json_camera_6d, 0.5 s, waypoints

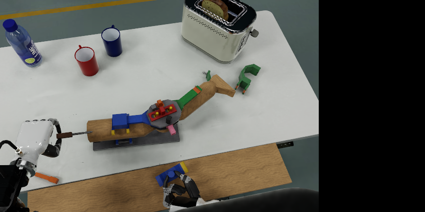R 36 203 798, -32 -63 71, -86 51 7, 19, tips -58 127 175, -65 171 193, -64 126 142, -82 132 131, -102 138 120. L -283 85 770, 37 11 92, -12 -98 16, 13, tips 20 128 183, 22 179 192, 28 136 142, 50 141 136, 71 145 129. Camera 867, 0 -46 -89
{"right": {"position": [0.036, 0.203, 0.798], "rotation": [0.405, 0.585, 0.703, -0.857, 0.511, 0.068], "gripper": 0.019, "thumb": [-0.058, 0.127, 0.175], "index": [-0.065, 0.171, 0.193], "middle": [-0.064, 0.126, 0.142], "ring": [-0.082, 0.132, 0.131], "little": [-0.102, 0.138, 0.120]}, "left": {"position": [-0.283, 0.085, 0.770], "rotation": [-0.921, 0.173, 0.349, -0.122, -0.979, 0.164], "gripper": 0.013, "thumb": [0.020, 0.128, 0.183], "index": [0.022, 0.179, 0.192], "middle": [0.028, 0.136, 0.142], "ring": [0.050, 0.141, 0.136], "little": [0.071, 0.145, 0.129]}}

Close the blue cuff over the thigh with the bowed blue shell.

{"right": {"position": [0.015, 0.195, 0.797], "rotation": [0.519, 0.359, 0.776, -0.760, 0.609, 0.226], "gripper": 0.000, "thumb": [-0.058, 0.127, 0.175], "index": [-0.065, 0.171, 0.193], "middle": [-0.064, 0.126, 0.142], "ring": [-0.082, 0.132, 0.131], "little": [-0.102, 0.138, 0.120]}, "left": {"position": [-0.284, 0.085, 0.770], "rotation": [-0.921, 0.175, 0.348, -0.123, -0.979, 0.165], "gripper": 0.000, "thumb": [0.020, 0.128, 0.183], "index": [0.022, 0.179, 0.192], "middle": [0.028, 0.136, 0.142], "ring": [0.050, 0.141, 0.136], "little": [0.071, 0.145, 0.129]}}
